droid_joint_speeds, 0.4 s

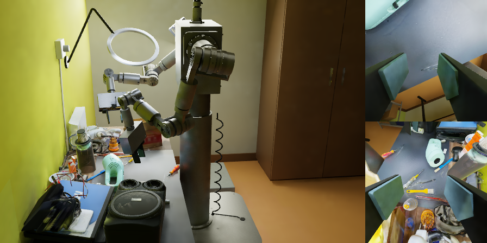R joints 140 -78 -107 -51 65 99 -88, 410 -147 200, -12 68 -72, 98 18 0, 59. L joints -101 -107 139 -89 -11 114 -30, 289 144 119, -22 -7 -97, -42 -89 16, 41. Torso joints 97. Base. Camera 255 1771 883, -9 -93 -34, -100 10 0

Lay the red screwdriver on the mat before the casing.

[-0.01, -0.01, 0.04, 0.00, -0.03, 0.01, -0.01, 0.26, 0.30, -0.19, 0.00, -0.07, 0.15, 0.12, -1.25, 0.51, 0.000, 0.000, 0.000, 0.000]
